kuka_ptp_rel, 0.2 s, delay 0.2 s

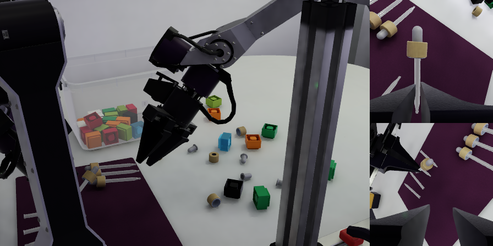R joints 47 112 75 -21 -24 28, 268 99 105, 3 63 -78, 45 -70 -55, 28. L joints 7 104 59 -49 29 72, 289 237 56, -2 -49 -87, -91 -36 22, 5. Camera -355 355 518, 79 -42 -46, -47 -88 0

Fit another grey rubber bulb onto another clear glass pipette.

R: PTP_REL {A1 -1.28, A2 -1.59, A3 -0.71, A4 -4.96, A5 1.99, A6 -9.30}
R: GRIP(27.5)
L: PTP_REL {A1 -2.28, A2 -0.38, A3 -0.01, A4 0.92, A5 -1.88, A6 -10.73}
L: GRIP(0.0)
